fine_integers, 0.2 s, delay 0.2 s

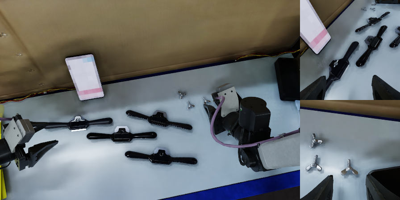R 376 -196 33, 80 19 -56, 23 -97 -1, 37. L 349 273 111, 36 -82 -44, -91 -40 1, 53. Camera 112 50 739, 41 -8 -91, -19 -98 0
37593,-19601,3312,-26653,-3028,-14071,3709,34919,27254,11137,18940,-12280,11801,5343

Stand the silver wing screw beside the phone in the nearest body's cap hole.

39119,-19189,2166,-26260,-3610,-14205,3662,34920,27253,11137,18935,-12277,11772,5230
